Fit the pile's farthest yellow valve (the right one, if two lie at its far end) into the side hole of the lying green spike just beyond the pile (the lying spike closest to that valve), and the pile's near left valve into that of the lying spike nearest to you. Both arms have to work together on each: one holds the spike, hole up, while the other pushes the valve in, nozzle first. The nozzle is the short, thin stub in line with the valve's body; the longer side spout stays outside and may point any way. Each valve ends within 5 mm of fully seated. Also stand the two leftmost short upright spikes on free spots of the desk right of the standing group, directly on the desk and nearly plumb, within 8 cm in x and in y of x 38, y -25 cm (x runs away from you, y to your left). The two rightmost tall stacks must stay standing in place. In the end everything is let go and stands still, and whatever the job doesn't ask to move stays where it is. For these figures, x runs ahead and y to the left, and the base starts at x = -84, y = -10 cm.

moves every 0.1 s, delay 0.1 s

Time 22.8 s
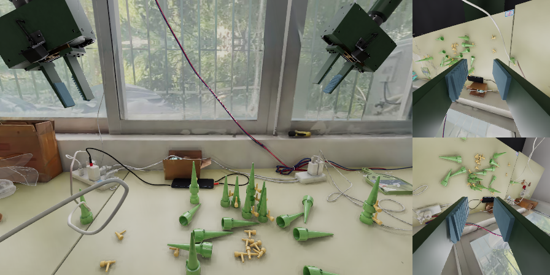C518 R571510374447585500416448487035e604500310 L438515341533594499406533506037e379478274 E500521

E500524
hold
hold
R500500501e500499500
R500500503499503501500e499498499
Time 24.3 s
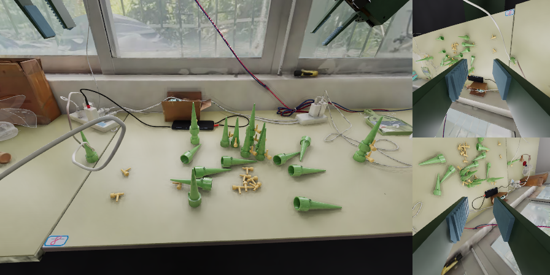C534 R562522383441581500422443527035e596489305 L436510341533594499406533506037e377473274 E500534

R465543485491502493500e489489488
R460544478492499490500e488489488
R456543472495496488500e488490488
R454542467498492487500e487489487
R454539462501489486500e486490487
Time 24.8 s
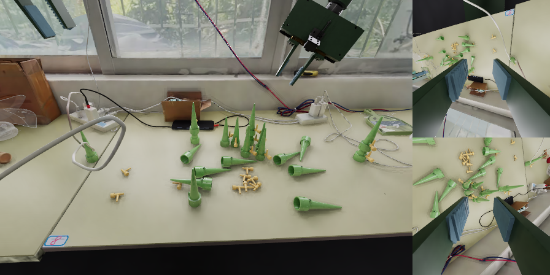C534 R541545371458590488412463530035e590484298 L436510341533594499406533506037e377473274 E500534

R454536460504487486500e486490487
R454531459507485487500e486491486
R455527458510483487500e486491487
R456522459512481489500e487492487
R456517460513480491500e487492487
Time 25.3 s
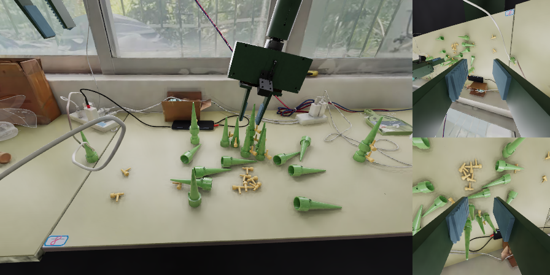C534 R517561350483598494401483500035e583479292 L436510341533594499406533506037e377473274 E500534

R458513462514480493500e487493487
R460509463514480495500e489493487
R463506465513481497500e490494489
R467504468512483498500e491495490
R472503471511485499500e493496491
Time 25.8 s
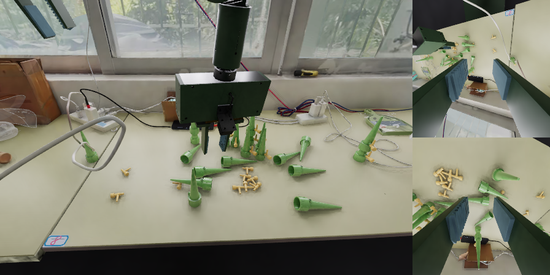C534 R497566331491599514407496464035e578476286 L436510341533594499406533506037e377473274 E500534

R477502476509488500500e494496493
R484501482506491500500e495497495
R491501490503495500500e497499497
R497501496e498499500
hold
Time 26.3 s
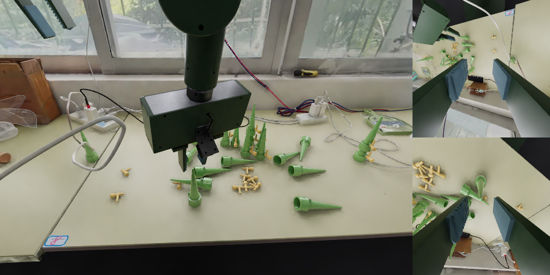C534 R490566323488597522413500451035e575475283 L436510341533594499406533506037e377473274 E500534

hold
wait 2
R500507500
R500513500
R500515500
R500515500
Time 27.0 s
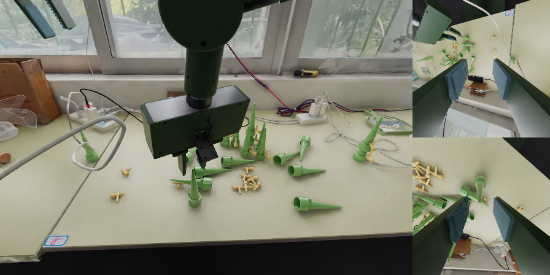C534 R489570323488597522413500451035e575475283 L436510341533594499406533506037e377473274 E500534

R500512500
R501512500
R501514500
R500515500
R500515500
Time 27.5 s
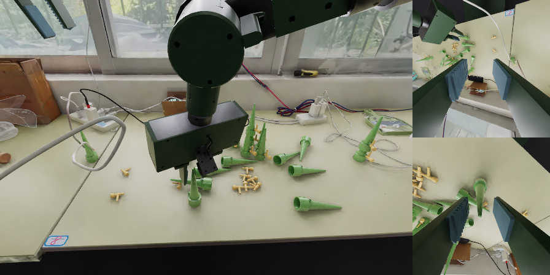C534 R489576323488597522413500451035e573476285 L436510341533594499406533506037e377473274 E500534

R500515500
R500516500
R500515500e498506508
R501508500500500499464e500505507
R501503500500500500464
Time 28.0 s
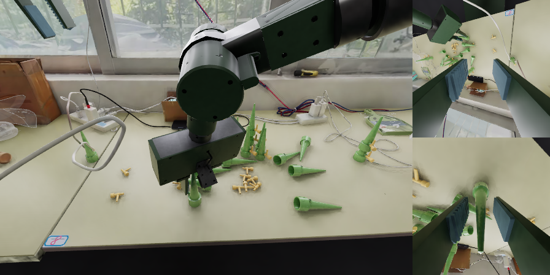C534 R490583323489597522413501451020e572478287 L436510341533594499406533506037e377473274 E500534

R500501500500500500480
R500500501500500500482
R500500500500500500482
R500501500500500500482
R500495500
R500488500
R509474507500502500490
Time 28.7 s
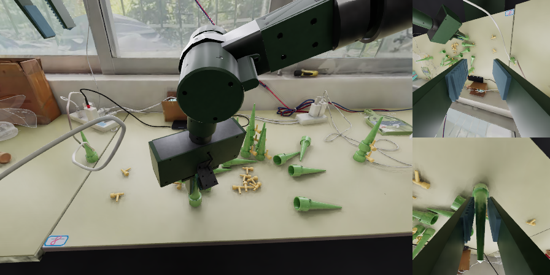C534 R490581323489597522413501451019e574478287 L436510341533594499406533506037e377473274 E500534

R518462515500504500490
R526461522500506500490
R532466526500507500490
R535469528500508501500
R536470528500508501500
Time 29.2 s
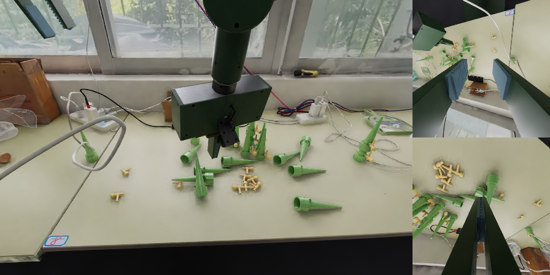C534 R503563334491597523408501461000e584476286 L436510341533594499406533506037e377473274 E500534

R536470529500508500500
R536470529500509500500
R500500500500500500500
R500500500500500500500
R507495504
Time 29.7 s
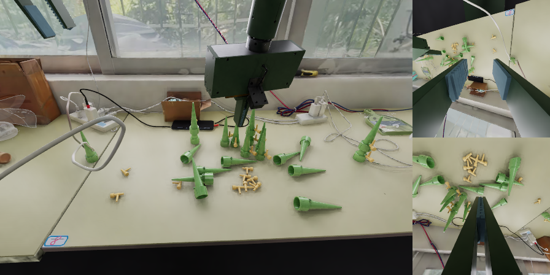C534 R513555342493597523405501467000e592475286 L436510341533594499406533505037e377473274 E500534

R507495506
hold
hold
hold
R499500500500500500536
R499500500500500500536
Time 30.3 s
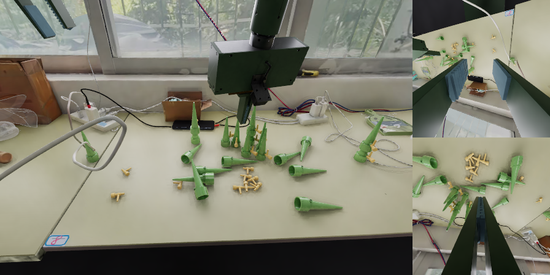C534 R524551348494597524404501471006e600473288 L444508346533594499406533506037e384471279 E500534

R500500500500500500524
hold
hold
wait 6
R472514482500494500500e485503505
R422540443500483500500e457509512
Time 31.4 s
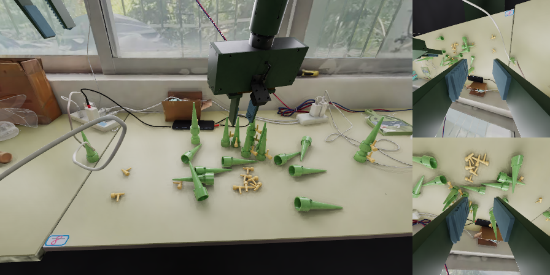C534 R519552345493597524405501468035e597474289 L444508346533594499406533507037e384471278 E500534

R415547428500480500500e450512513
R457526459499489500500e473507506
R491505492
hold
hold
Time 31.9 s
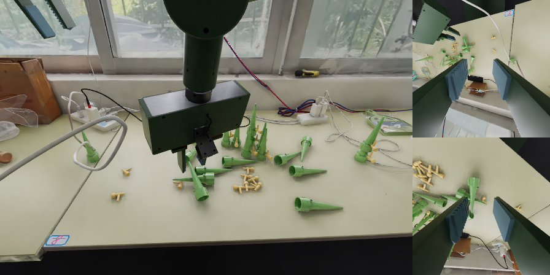C534 R497564327489597522412500452035e585477292 L444508346533594499406533506037e384471279 E500534

hold
R500502502499500499500e498502503
R499504505496502497500e492509512
R499509508492504495500e485519523
R499514509487505493500e479529532
R500518507482504491500e473538537
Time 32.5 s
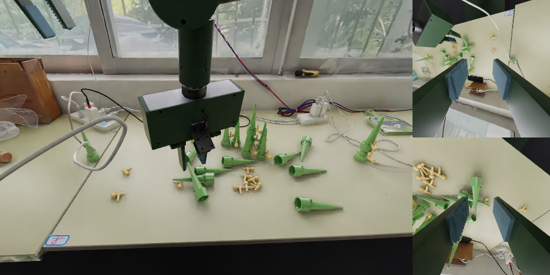C534 R497567330496599511410502456035e579485300 L444508346533594499406533506037e384471279 E500534

R502521504479504489500e470545537
R504522501477504489500e469550535
R505523496476503490500e470551530
R506521492476502491500e472549524
R506517491478501492500e476544518
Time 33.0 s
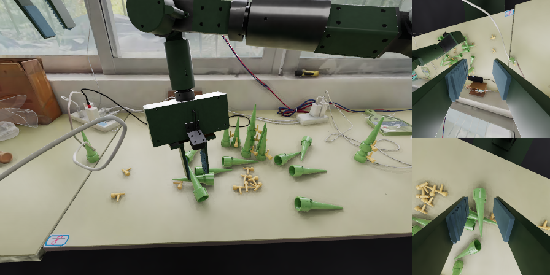C534 R500577330514594470408502461035e566506316 L444508346533594499406533506037e384471279 E500534

R505513492483500494500e481534512
R503508494490500497500e489520506
R501504497496500499500e496508502
hold
hold
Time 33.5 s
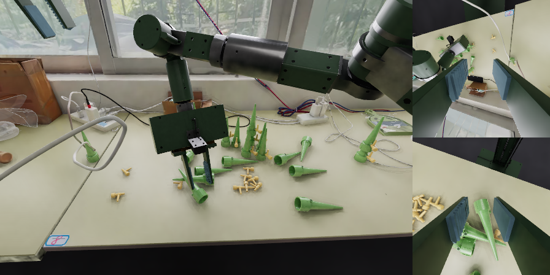C534 R502580328519587455408500462035e560517320 L444508346533594499406533506037e384471278 E500534

hold
hold
hold
hold
hold
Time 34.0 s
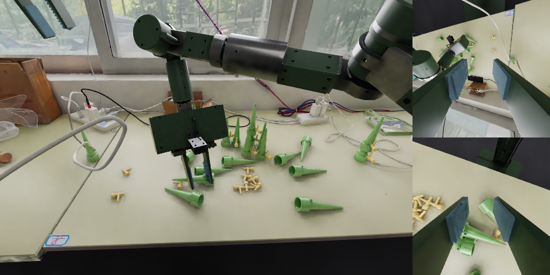C534 R502580328519587455408500461035e560518321 L444508346533594499406533506037e384471278 E500534

R500500500496480510500
R500500500492461520500
R500501499490456523500
R500501500490456523500
R500500500490456523500
R500500500490456522500
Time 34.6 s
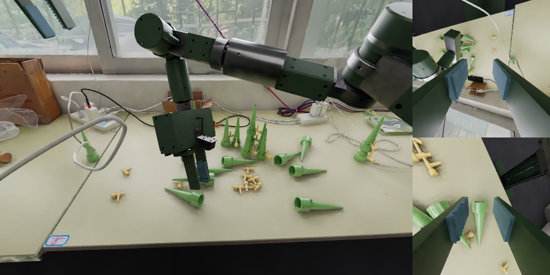C534 R501580328519587455472461412035e561523323 L444508346533594499406533506037e384471278 E500534

R500501500491456523500
R500501500490456523500
R500500500490456523500e500504501
R500501500490456523500e500501500
R500500500491457522500
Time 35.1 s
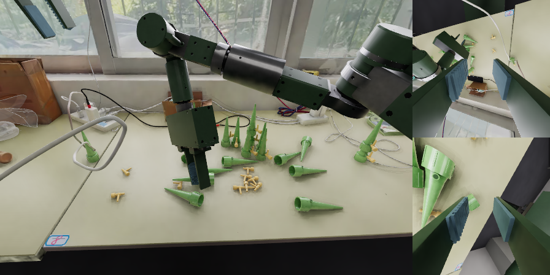C534 R501580328519587455555453431035e562528325 L444508346533594499406533506037e384471278 E500534

R500501500491457522500
R500501500490456523500
R500501500490456523500
R499500500490456523500e499499499
R500500500490456523500e500496498
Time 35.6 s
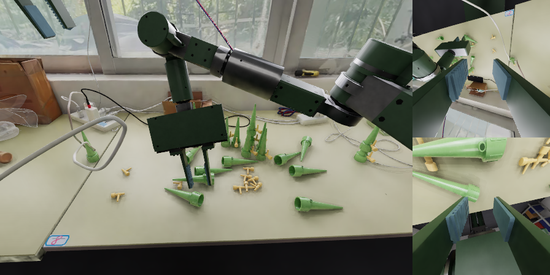C534 R501580328519587455598488518035e561531327 L444508346533594499406533506037e384471278 E500534

R500500500495476512500
R500501500499495502500
hold
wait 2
R499500500501498501500e500499500
R496501501503493503500e498497498
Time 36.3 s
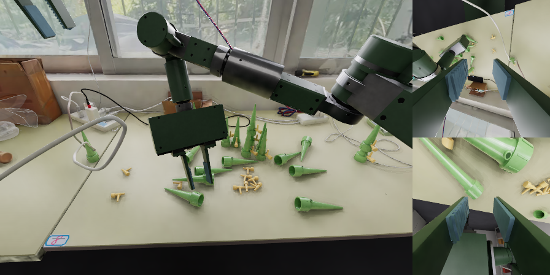C534 R501580328519588456592499539035e561530326 L444508346533594499406533506037e384471278 E500534

R493503501504486505500e494494496
R490504501506479507500e492492493
R488504502507475507500e490491492
R487503502508473506500e489490491
R487503502508474505500e490490491
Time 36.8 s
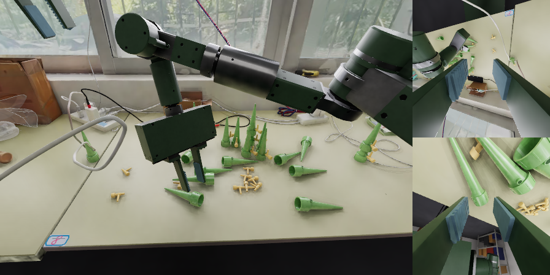C534 R496582329523594473570503571035e558527323 L444508346533594499406533506037e384471279 E500534

R488502502506476504500e491492492
R491502502505481503500e493494494
R494501501503489501500e496496496
R498500501501496500500e498498498
hold
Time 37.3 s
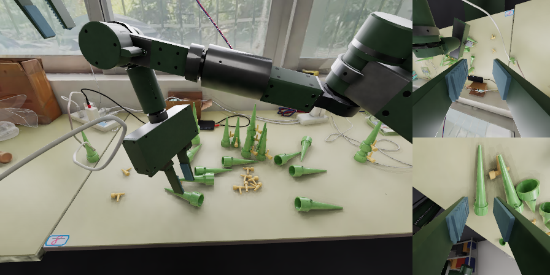C534 R492582329524596487548500588035e554524321 L444508346533594499406533506037e384471279 E500534

hold
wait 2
R500507500
R501513501
R502513501
R501512501
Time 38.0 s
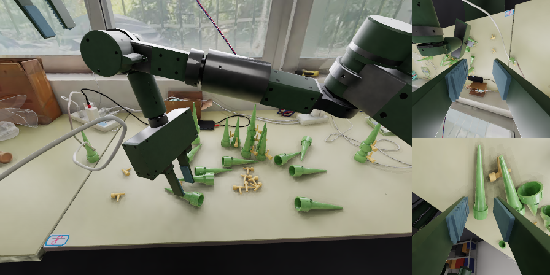C534 R492586330524596487547500588035e554525321 L444508346533594499406533506037e384471279 E500534

R500514501
R500515500
R500510500
R500506500
R500505500
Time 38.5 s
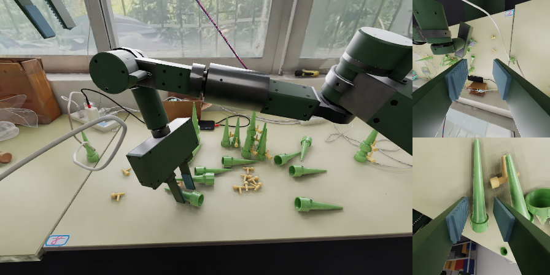C534 R492591330524596487547500588035e555528323 L444508346533594499406533506037e384471279 E500534

R500504500500500500475
R500501500500500500475
R500500500500500500488
R500501500500500500489
R500501500500500500489
R500494500
R500488500
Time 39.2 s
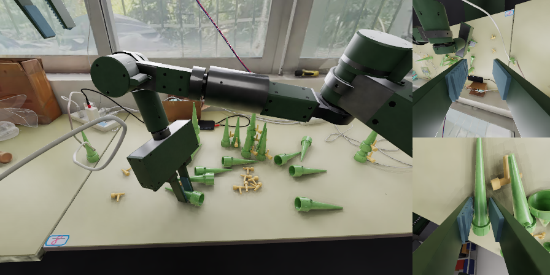C534 R493592330525596487547500588022e556527322 L444508346533594499406533506037e384471279 E500534

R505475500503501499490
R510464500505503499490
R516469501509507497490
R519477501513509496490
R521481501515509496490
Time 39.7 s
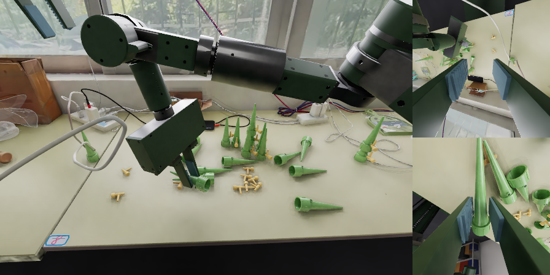C534 R498578330528596497555487582022e560517320 L444508346533594499406533506037e384471279 E500534

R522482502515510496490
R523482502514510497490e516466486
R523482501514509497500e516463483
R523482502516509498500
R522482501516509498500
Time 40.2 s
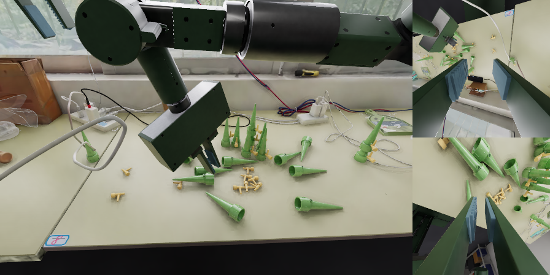C534 R509570331534593515566465566012e566504315 L444508346533594499406533506037e384471279 E500534

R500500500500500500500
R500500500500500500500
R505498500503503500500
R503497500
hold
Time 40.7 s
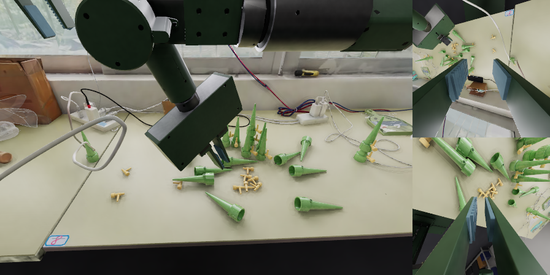C534 R513566331536591521569459560011e569499312 L444508346533594499406533506037e384471279 E500534

hold
hold
R500500500500500500531
R500500500500500500531
R500501500500500500517
hold
